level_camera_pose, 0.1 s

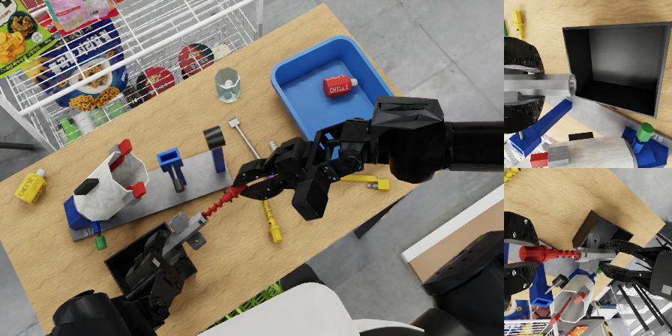R -21 880 278, -75 66 -8, -61 -64 47, 19. L -155 935 184, 6 78 62, -64 -45 62, 28. Camera 1077, 0 94 34, 100 0 0
R495720319425566492439436547019 L461734296506578562436455562028

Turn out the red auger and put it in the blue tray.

R499718323425566492439436547000 L461734296506578562436455562000
